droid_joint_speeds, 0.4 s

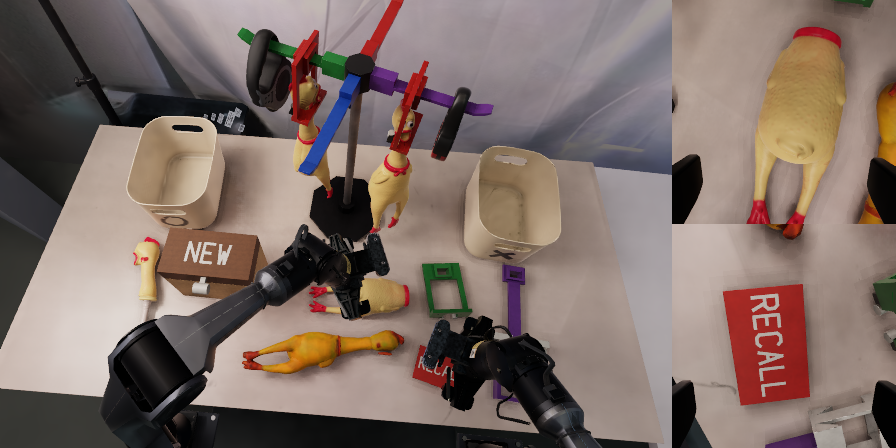R joints 19 69 -32 4 52 -53, 172 -230 115, 10 5 -99, 94 -35 8, 100. L joints -44 111 -81 -14 47 38, 307 -26 132, 17 -33 -93, -95 -31 -6, 100. Camera 53 10 902, 44 2 -90, 9 -100 2

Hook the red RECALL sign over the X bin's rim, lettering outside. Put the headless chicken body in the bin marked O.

[0.03, 0.10, -0.04, -0.01, 0.04, -0.05, 0.00, -0.02, 0.17, -0.19, -0.03, 0.06, 0.03, 0.00]
